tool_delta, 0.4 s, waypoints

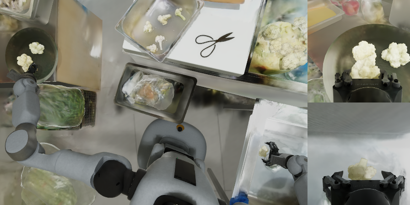R 541 1287 -275, -13 99 3, 19 -1 98, 97. L -860 1088 231, -50 70 50, 71 0 71, 66. Camera 1019, -11 99 2, 99 11 0

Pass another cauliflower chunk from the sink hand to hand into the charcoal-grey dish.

R500499514500500500499 L491498509500500500490
